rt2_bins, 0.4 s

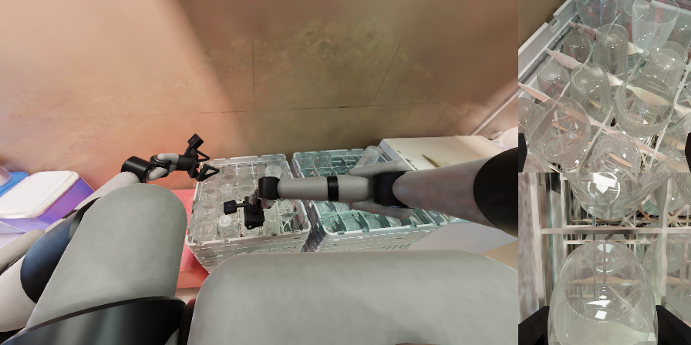R 382 96 814, -3 26 -96, 99 10 0, 57. L 547 243 968, 47 -70 -53, -83 -56 0, 89. Base. Camera 64 61 1410, 70 -1 -71, -2 -100 0

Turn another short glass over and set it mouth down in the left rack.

0 129 129 106 129 127 128 210 128 128 128 128 128 128 0 128 128 128
